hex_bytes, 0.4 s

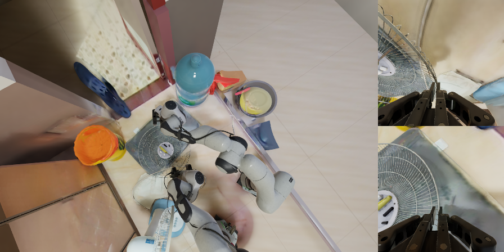R -225 1133 201, -34 92 -18, -14 14 98, 11. L -131 1110 -197, -55 83 -13, 33 7 -94, 7. Camera 1191, 0 99 17, 100 0 0

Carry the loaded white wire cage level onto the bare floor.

8577DB71C7F18977DFFFF7A680676983A7737E9FFF
